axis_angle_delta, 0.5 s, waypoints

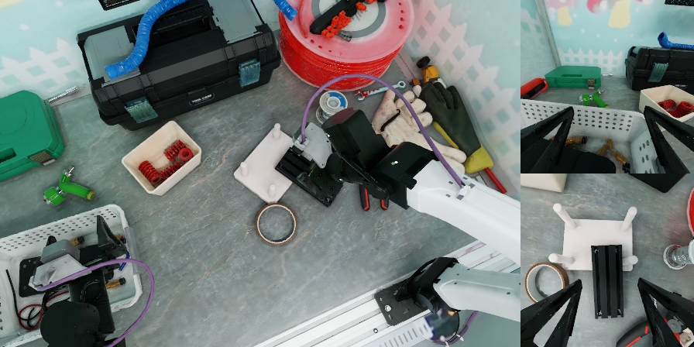R 321 -186 93, 46 23 -86, 51 -86 4, 76. L 366 287 122, 99 0 -10, 0 -100 8, 93. Camera 142 11 753, 29 -13 -95, -39 -92 0

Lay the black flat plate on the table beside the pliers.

right position: -1.2 -0.7 -6.8; rotation: -0.40 0.90 0.15 12.1; gripper: 7.6
left position: 0.0 0.0 0.0
